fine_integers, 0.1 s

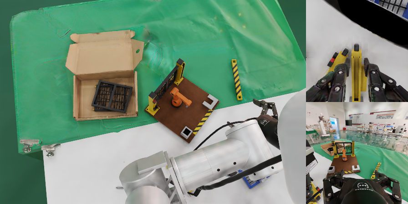R 378 -149 113, 73 43 -54, 52 -85 3, 119. L 206 -43 42, -1 2 -100, -82 -57 0, 27. Camera 148 184 988, 33 -5 -94, -15 -99 0
37755,-14896,11326,-24620,-7106,-13651,11920,20646,-4270,4182,-27761,14479,296,2727

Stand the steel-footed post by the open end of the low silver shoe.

36585,-14138,10437,-24350,-7781,-13198,11920,20646,-4270,4182,-27742,14474,300,2684
